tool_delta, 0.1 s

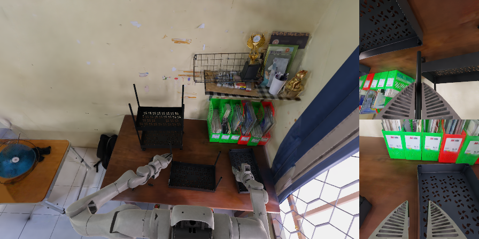R 451 1297 570, -3 71 71, 100 0 4, 39. L -46 1201 621, 44 57 69, -86 6 51, 10. Camera 1389, 1 78 62, 100 -2 0

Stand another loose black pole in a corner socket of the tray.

R500500500500500500501 L507498512501499510490
